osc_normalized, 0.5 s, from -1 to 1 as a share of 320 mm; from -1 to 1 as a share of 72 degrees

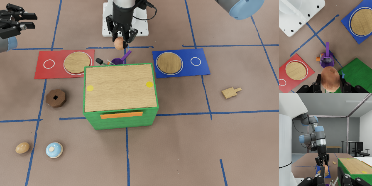R 350 -310 342, 1 100 0, 100 -1 1, 36. L 330 -21 202, 16 -13 -98, 64 77 0, 48. Camera 844 2 810, -41 7 -91, 6 100 4

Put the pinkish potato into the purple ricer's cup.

[0.000, 0.000, 0.000, 0.000, 0.000, 0.000, 0.18, 0.005, -0.002, -0.019, 0.000, 0.000, 0.000, 0.82]
